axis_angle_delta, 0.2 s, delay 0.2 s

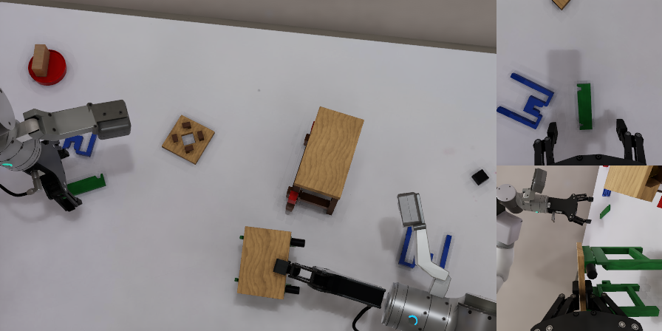R 365 21 120, 17 98 -8, 26 -12 -96, 7. L 458 351 54, 8 -15 -99, -88 -47 0, 72. Camera 188 36 993, 33 5 -94, 16 -99 0

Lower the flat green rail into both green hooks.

right position: -0.5 -1.8 -0.8; rotation: 0.45 0.87 -0.19 16.7; gripper: 0.0
left position: 0.0 0.1 0.0; gripper: 7.2
